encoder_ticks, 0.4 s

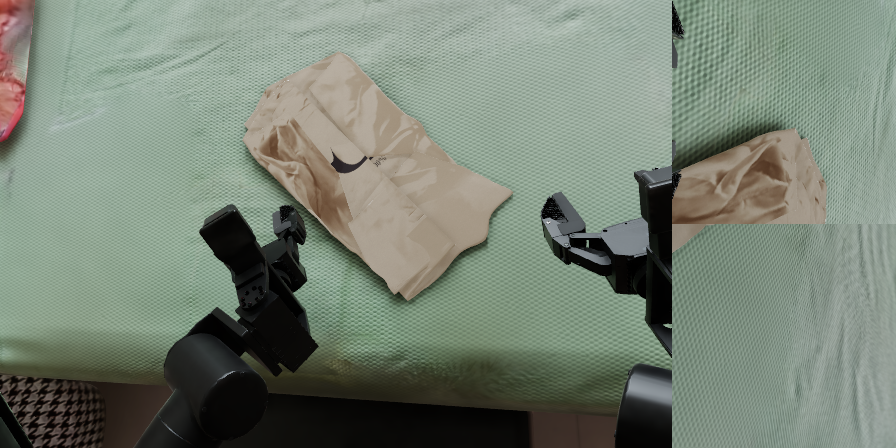R joints 31 -8 -23 -130 -2 40 34, 365 -342 160, 78 19 -59, 24 -97 0, 82. L joints 18 1 -32 -105 24 14 63, 348 105 74, 66 37 -65, 49 -87 0, 46. Camera 132 -197 853, 26 23 -94, 3 -97 -23
2395,1954,1783,571,2031,2501,2432,82,2250,2059,1680,858,2322,2203,2762,46

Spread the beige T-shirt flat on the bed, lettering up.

2395,1954,1783,571,2031,2501,2432,82,1949,2054,1477,1100,2689,2023,3009,45
